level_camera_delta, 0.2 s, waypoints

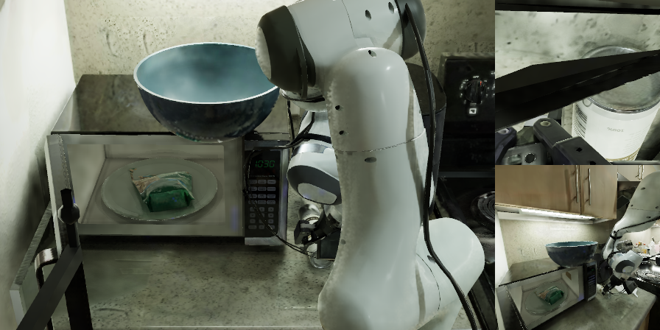R 152 897 1167, -20 88 44, -98 -16 -12, 71. Camera 928, 0 51 86, 100 0 0

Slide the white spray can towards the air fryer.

R497506526501501499499
